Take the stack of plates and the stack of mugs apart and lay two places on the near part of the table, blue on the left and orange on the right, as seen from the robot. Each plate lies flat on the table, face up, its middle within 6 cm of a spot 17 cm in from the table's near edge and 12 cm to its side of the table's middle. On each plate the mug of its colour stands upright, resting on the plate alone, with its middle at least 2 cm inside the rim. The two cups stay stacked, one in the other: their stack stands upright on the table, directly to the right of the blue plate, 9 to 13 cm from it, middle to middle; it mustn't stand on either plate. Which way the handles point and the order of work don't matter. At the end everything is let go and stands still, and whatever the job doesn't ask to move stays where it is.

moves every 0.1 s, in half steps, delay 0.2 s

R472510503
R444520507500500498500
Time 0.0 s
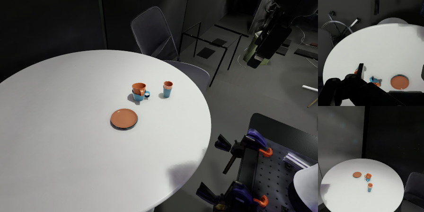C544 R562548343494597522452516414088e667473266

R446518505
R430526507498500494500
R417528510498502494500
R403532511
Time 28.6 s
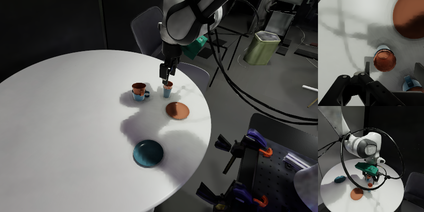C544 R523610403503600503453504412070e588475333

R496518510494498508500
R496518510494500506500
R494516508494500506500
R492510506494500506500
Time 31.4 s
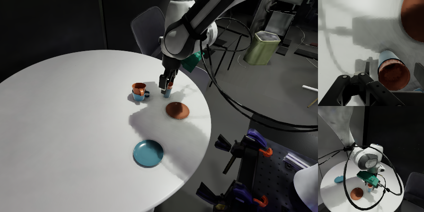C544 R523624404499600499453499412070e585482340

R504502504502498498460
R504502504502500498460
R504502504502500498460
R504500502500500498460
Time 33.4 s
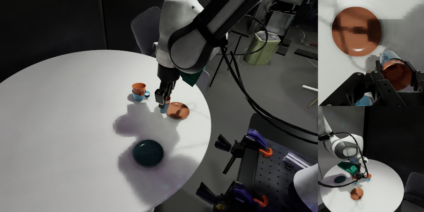C544 R517616368500600499455499411041e588469322

R511506432
R513504449
R512506465
R511508475
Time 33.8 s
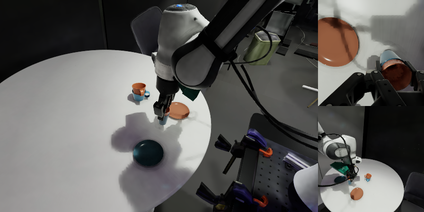C544 R517618358500600499454499411041e587469320

R509512480
R509514484
R507514486
R505516488
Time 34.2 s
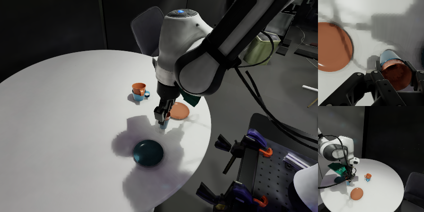C544 R518620356500600499454499411041e586469319

R504518490
R504518490
R504512492
R504506494
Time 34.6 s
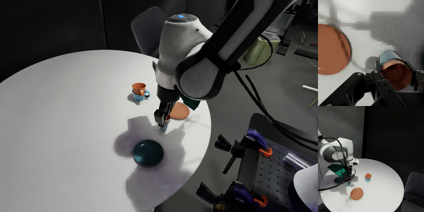C544 R518623355500600499454499411041e585470320

R504502494
R504498496
R504498496
R504498496
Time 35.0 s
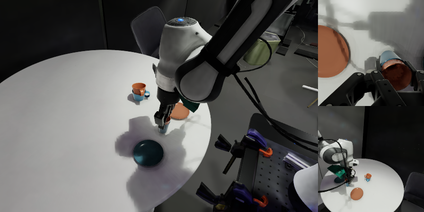C544 R518624355500600499454499411041e584470320

R504498496
R504498496
R504498498
R502496498
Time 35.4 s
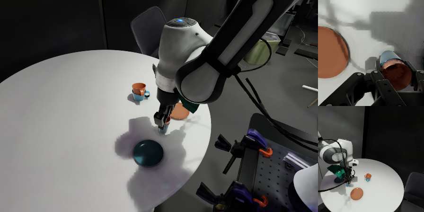C544 R518624355500600499453499412041e584470320

R502496500
R502496500
R502496500
R502496500500498500529
R500494500500498500529
R500474500500498500529
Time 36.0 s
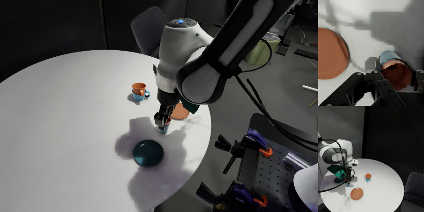C544 R518624354500600500453500412041e584470320

R502454500500500500523
R502432498500500498531
R504416498498500496522
R487408527492506496515
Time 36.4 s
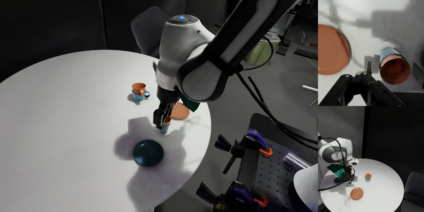C544 R517620355499600501453500412073e587468318

R469404559486512493506
R454426578482516493500
R444450589482514495500
R442474587482512495500
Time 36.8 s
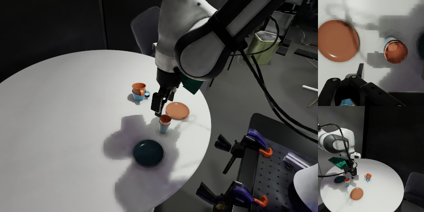C544 R515606362501600500449501414087e591465316

R449498564482508495500
R445514563482508495500
R439522567480508497500
R434522577480510497500
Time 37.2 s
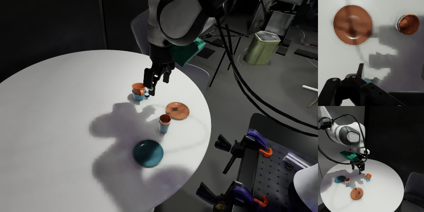C544 R511599373503600497443499418087e590467320

R441520565482508497500
R441530567482508497500
R437538569480508497500
R434544573480510497500
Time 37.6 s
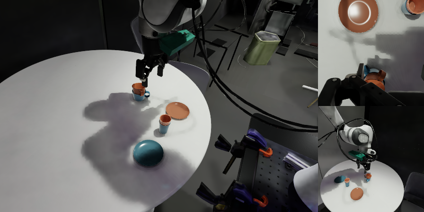C544 R505600384505600494439498421087e584474327

R443542559482508499500
R447550552482508499500
R454552540482506499500
R456552532482506499500
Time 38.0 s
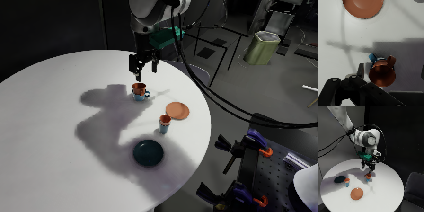C544 R500603393507599490436497423087e579482333

R461548528484506499500
R465542520484506501500
R469538515486506501500
R474536509486506501500
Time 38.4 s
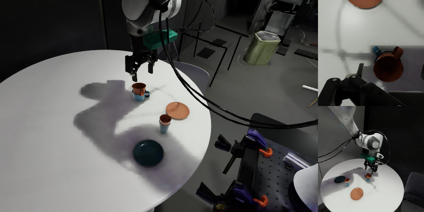C544 R496608398508599487434496425087e575489338

R478534507486506501500
R480534503486506501500
R480536503486506501500
R480534503488506501500
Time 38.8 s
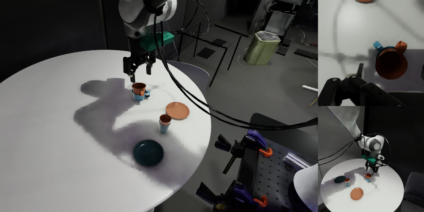C544 R495611400509599486433495425087e573493340

R482530501488504503500
R484524497488504503500
R486520495488504503500
R486516495488504503500
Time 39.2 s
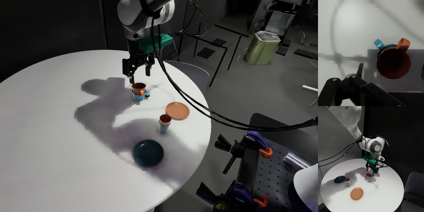C544 R494613401509599486433495426087e572495341

R486516495488504503500
R486516493488504503500
R488514497490502502500
R490510500494500502500
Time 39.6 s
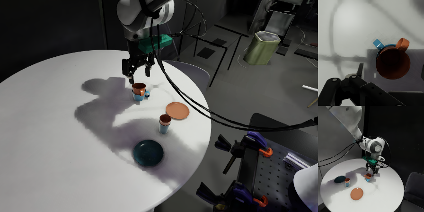C544 R494614400509598483431493427087e571496341

R490504500
R492498500
R496496498
R500494498
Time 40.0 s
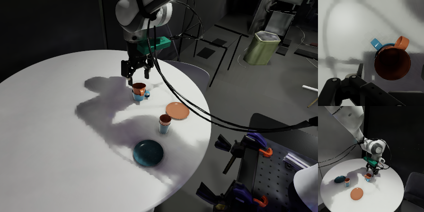C544 R493616400508598480431491428087e571499343

R502496498
R504498498
R504498498
R504498498
R504498498
R504498498
R504498498
R506512494
R506524492
R506532490
R504536492
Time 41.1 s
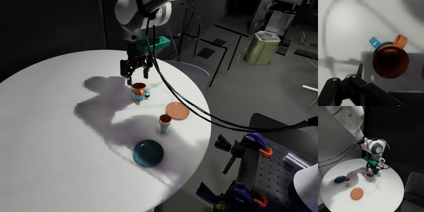C544 R493616400508598480432491428087e571499343

R498536496
R496534500
R494526502
R494518504
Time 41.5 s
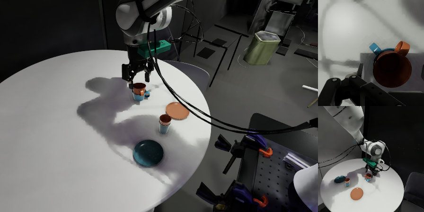C544 R494619398509597479431491428087e570500343

R492514504
R492512504
R492510504504500504460
R492510504504500504460
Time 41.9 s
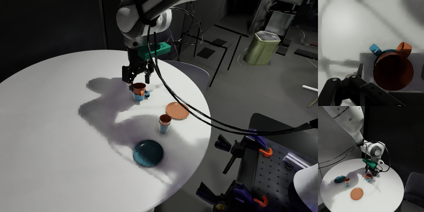C544 R494620398509597479431491428087e570500343

R496510504504500502460
R498508502502500502460
R500486502502500500460
R502464504500500500460
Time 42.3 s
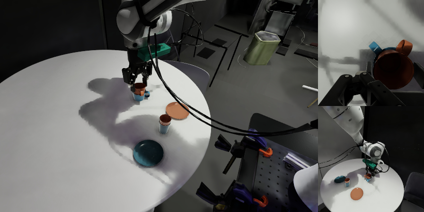C544 R493621399507598480431491428059e570500343

R504444504500500500460
R508426504500500500460
R534420492502498500490
R563422475504496500490
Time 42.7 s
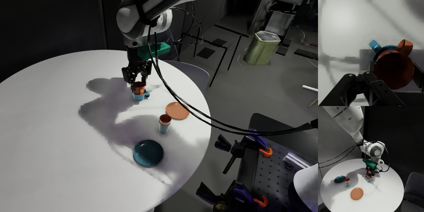C544 R492618400506598481432491428059e571498342

R582432464506494500490
R596450455508494502490
R609464449510494502490
R615476446510494502490
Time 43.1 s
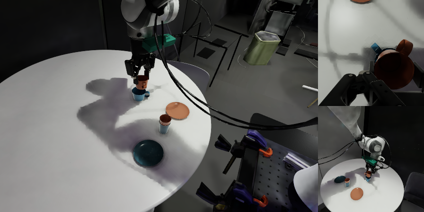C544 R498610398505599484433491426059e576489339

R619486446512494501490
R619490446512494501490
R617494450514492503490
R612502451514492503490
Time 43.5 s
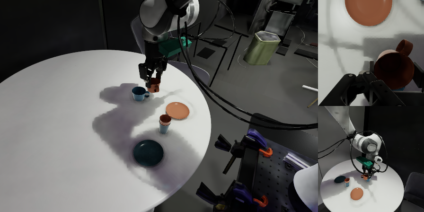C544 R511610391503599488435493424059e583478333

R610510455514492503490
R604514459514492501490
R588522468514492501490
R569524477512492501490
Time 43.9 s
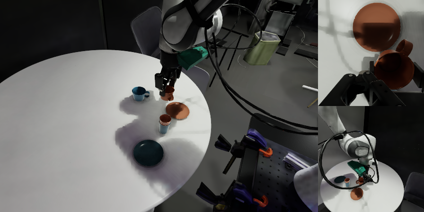C544 R524614384501600493438495422059e588472328

R553524485510494500490
R538516492508494500490
R526514499506496500490
R518512505506496498490
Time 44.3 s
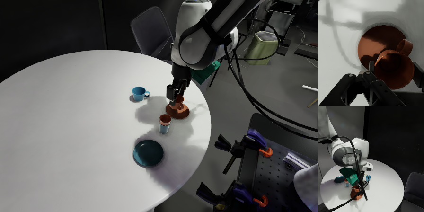C544 R532620380500600497439498421059e590470327

R512512509504496498490
R510514510
R508514510
R505516512
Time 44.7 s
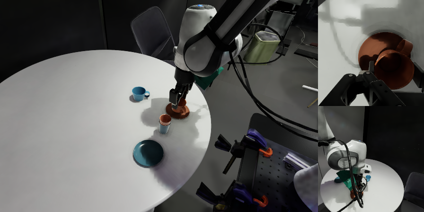C544 R533622379499600498440498420059e590470327

R505518512
R505518512
R505512512
R503506514
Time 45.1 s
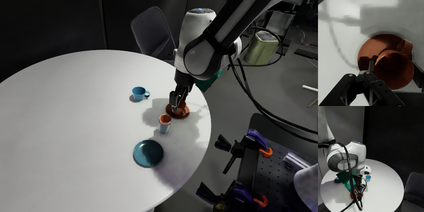C544 R533625379499600498440498420059e589471328

R503502514
R503500514
R503500514
R501500514
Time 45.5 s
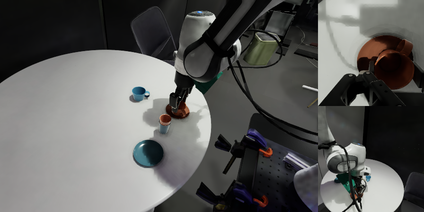C544 R534626379499600498440498420059e588472329

R498500510
R496500506
R496500502
hold
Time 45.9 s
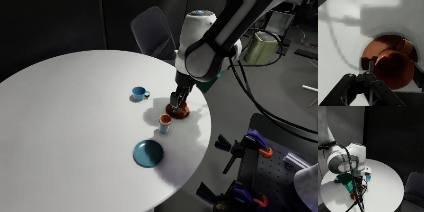C544 R534625381500600500441500419059e588472329

hold
hold
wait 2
R500498498500502500529
R500498498500500500529
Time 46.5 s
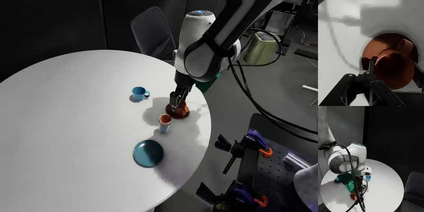C544 R534626381500600500441500419059e588472329

R500480498500500500529
R500462498500500500522
R478438509500498500513
R455418518500494500505
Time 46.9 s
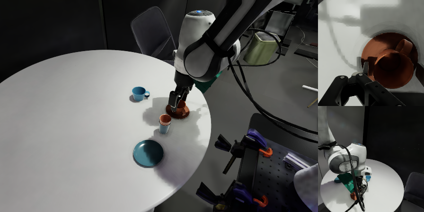C544 R533625381500600500441500419083e589472329

R433424527500492500500
R420440530500490500500
R421462528498490498500
R416484530498490498500
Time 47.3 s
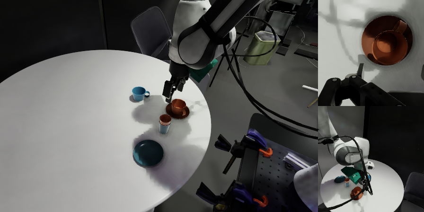C544 R525615385499600501443500418087e589471327

R412500534498490498500
R410512536496492500500
R408522538496492500500
R410526538496492500500
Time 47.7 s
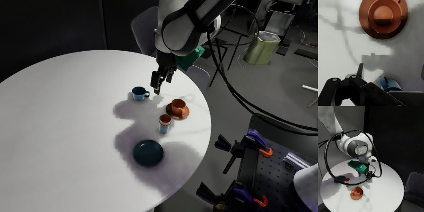C544 R514612390500600501447501415087e585474329

R416528536496492500500
R441522525498492500500
R451524522498492500500
R459524516498494500500
